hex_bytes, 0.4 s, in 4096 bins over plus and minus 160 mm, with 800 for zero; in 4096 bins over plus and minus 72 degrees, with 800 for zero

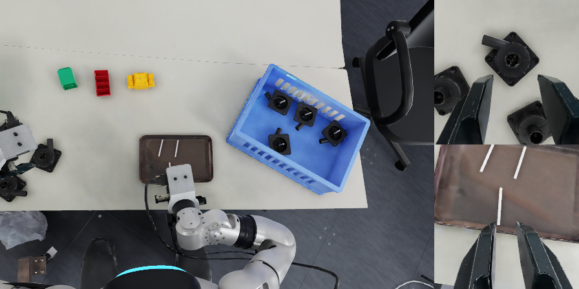R 56 815 86, -12 78 62, 98 -1 20, 16. L -255 791 130, 38 91 17, 44 -1 -90, 39. Camera 860, 18 96 21, 98 -18 0

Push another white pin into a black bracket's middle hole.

8028027FA8007F980ACF980080080080080080083B
